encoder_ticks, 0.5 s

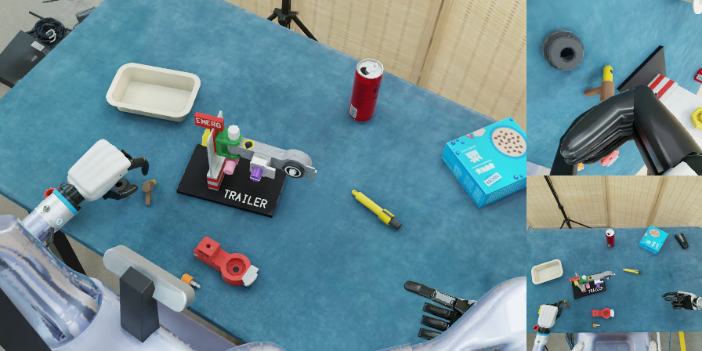R joints 52 -54 -11 -71 -155 43 -171, 357 -266 170, 31 95 4, 39 -8 -91, 43, tips -25 91 118, -43 123 140, -31 76 72, -48 78 65, -63 79 55. L joints 13 -114 -39 -52 -37 -74 -178, 319 282 67, 48 -45 -75, 78 -17 60, 26, tips 9 95 114, 31 116 139, 28 79 84, 44 75 72, 59 76 62. Camera -125 -304 1135, 46 31 -83, 55 -83 0
2639,1437,1923,1236,280,2536,105,43,-25,91,118,-43,123,140,-31,76,72,-48,78,65,-63,79,55,2201,748,1606,1452,1629,1202,22,26,9,95,114,31,116,139,28,79,84,44,75,72,59,76,62

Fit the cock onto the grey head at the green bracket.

2639,1437,1923,1236,280,2536,105,50,-25,91,118,-43,122,140,-31,76,72,-48,78,65,-63,79,55,2131,666,1592,1634,1628,1129,-13,33,9,95,114,31,115,139,28,79,84,44,75,72,59,76,62
